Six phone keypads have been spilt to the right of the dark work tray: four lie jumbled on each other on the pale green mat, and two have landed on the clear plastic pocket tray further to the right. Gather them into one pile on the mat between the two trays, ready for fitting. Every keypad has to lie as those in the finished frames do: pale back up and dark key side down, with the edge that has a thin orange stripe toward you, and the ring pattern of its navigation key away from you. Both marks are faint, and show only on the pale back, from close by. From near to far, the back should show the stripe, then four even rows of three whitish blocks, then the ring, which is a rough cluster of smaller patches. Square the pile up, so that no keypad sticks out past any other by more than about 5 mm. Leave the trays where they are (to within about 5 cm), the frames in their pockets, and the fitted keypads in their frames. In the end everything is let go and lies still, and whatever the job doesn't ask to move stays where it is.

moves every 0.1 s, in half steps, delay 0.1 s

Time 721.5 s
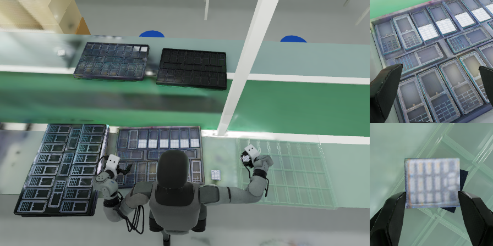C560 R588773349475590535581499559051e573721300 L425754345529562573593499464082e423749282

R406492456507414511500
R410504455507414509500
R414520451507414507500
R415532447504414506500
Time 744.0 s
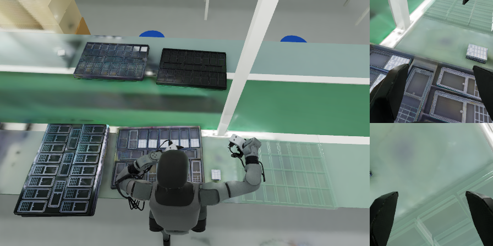C560 R572763361470593521558501581068e571715311 L505758357587539531535497406069e427751320

L494498502
L496504500
L496506500
L496506500
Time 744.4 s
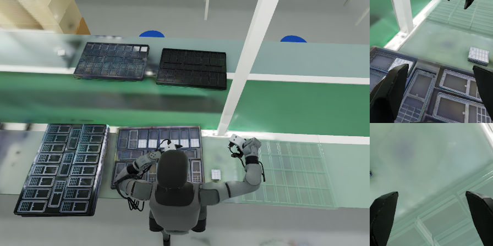C560 R572763361470593521558501581068e571715311 L504757358587537532536498407069e426751319

L496504500
L496504500
hold
hold
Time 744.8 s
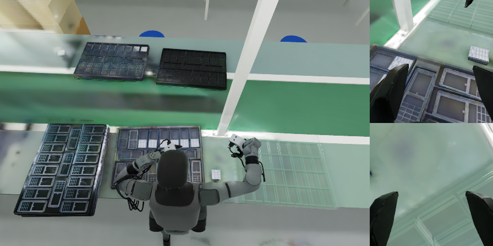C560 R572763361470593521558501581068e571715311 L504758358587538532536497407069e426751319

hold
hold
hold
hold
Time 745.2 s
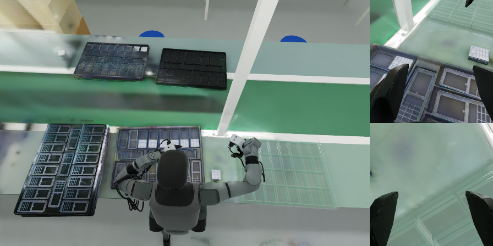C560 R572763361470593521558501581068e571715311 L504758358587538532536497407069e426751319

hold
hold
hold
hold
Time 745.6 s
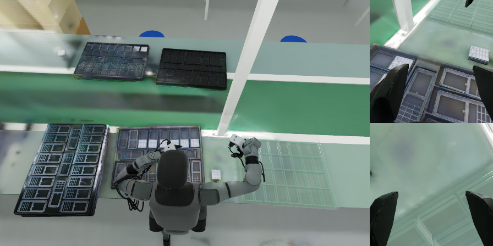C560 R572763361470593521558501581068e571715311 L504758358587538532536497407069e426751319

hold
hold
hold
hold
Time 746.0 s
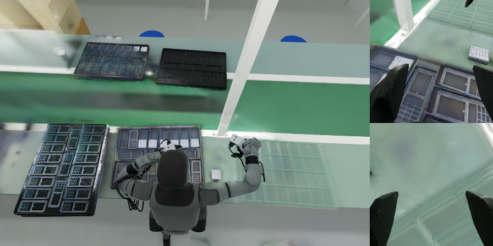C560 R572763361470593521558501581068e571715311 L504758358587538532536497407069e426751319

done
